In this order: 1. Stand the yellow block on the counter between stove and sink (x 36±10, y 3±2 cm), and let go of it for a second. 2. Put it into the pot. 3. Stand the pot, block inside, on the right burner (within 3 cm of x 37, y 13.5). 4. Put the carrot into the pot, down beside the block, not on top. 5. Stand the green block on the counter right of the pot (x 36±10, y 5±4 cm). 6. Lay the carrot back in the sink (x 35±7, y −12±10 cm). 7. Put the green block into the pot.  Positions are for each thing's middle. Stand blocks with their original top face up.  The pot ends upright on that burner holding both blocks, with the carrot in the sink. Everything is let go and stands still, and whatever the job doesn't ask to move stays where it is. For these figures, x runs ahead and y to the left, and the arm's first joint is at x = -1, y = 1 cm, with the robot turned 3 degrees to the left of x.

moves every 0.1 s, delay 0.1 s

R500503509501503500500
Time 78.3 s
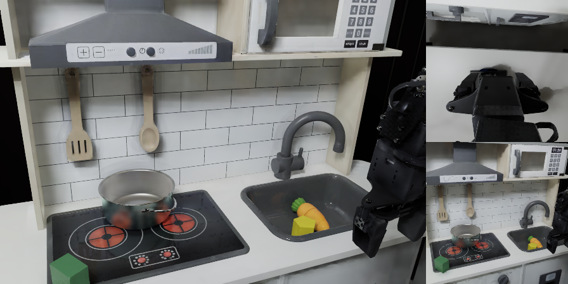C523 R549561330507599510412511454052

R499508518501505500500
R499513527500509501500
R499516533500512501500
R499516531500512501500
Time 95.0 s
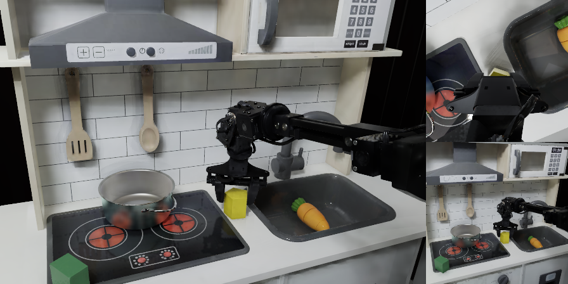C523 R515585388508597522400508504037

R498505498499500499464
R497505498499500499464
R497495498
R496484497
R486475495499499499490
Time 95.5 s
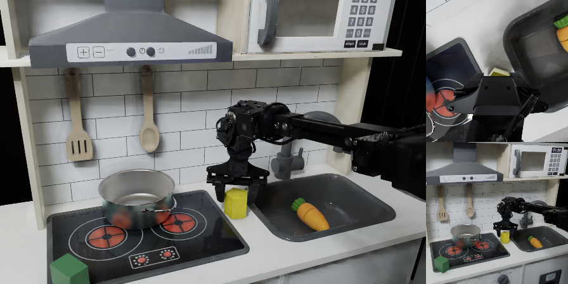C523 R515583388509597521400508505037

R476469494500498500490
R467475491500496500490
R463483489500496500490
R465489489499496499490
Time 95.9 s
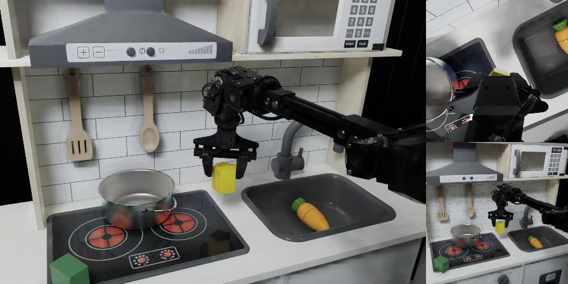C523 R506571386508597521400507503037

R464493489499496499490
R462495488500496499490
R462498488500496499490
R461501487499495499490
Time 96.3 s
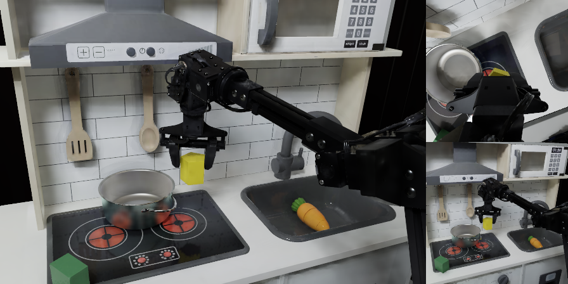C523 R493567383506597522400507498037

R463504488499496498490
R466506488499497498490
R476507491
R481509493500498499490
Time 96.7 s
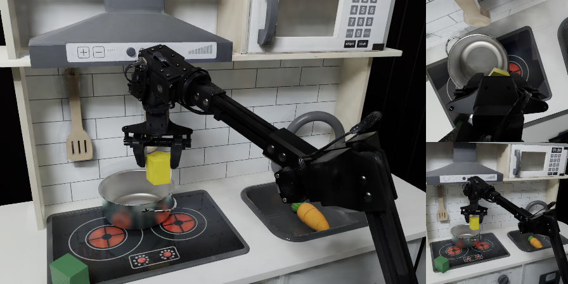C523 R482566380506598521400507494037

R483508494
R484507493500498499490
R486506494
R488506495
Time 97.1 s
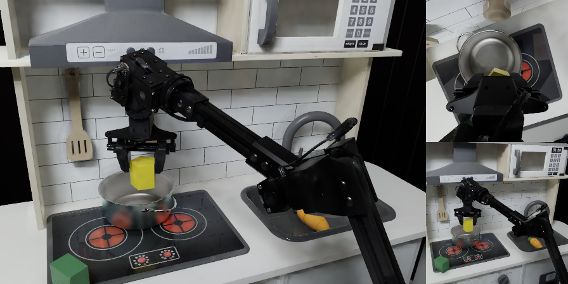C523 R477567378505597522401507492037

R491506496
R493508496
R493509496
R493510496500499499490
